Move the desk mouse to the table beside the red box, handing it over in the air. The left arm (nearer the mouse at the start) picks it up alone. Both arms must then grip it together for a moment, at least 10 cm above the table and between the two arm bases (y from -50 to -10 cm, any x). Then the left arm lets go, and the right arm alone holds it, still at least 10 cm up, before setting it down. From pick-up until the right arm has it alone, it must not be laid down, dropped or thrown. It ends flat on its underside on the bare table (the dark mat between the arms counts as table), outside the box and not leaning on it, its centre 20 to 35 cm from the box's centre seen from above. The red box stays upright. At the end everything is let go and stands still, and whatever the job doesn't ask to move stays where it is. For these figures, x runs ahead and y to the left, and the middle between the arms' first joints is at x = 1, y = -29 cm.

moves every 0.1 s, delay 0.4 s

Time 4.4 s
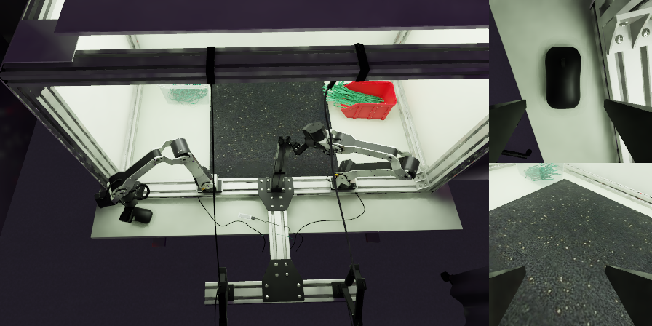C563 R556810438452567556574498567088 L387827363497600501522500598088

R499502498498499499500 L496505499
R499502498 L495505499
R500502499 L495504500
L497503500
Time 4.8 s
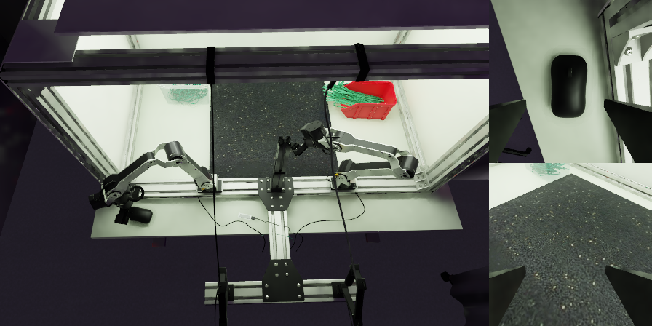C563 R555810437450570552572499570088 L383828362498600501521500598088

L499502500
L501502500
L502502501
L502502501
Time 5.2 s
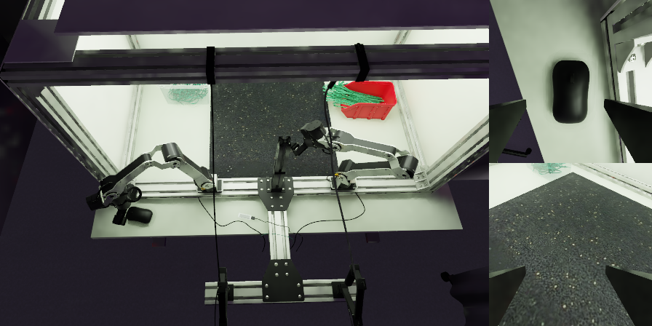C563 R555810436450570551571500570088 L381829362499600501521499598088

L502501501
L502501500
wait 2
L500507504
L499514509
L499525508500502500500
L501531504
L503534502
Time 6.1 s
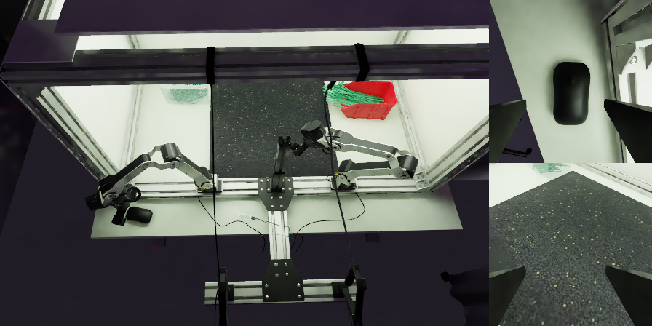C563 R555810436451571551571500570088 L380830362499600501521499598088

L503534502
L502527502
L502521501
L501511500500501499460
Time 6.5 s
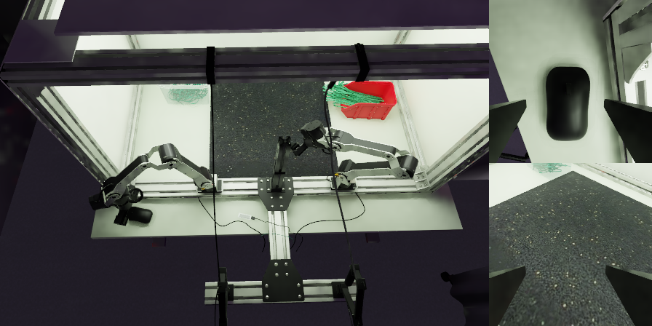C563 R555810436451571551571500570088 L379839364498600500521500598088

L501505500500501499460
L500501500500500500460
L500501500500500500460
L500493500500500500460
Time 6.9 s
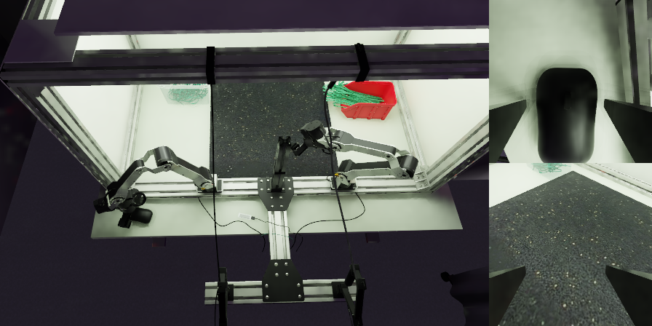C563 R555810436451571551571500570088 L380848364499600501521499598081

L500486500500501500460
L503472500
L502460499
L509453500499500503490
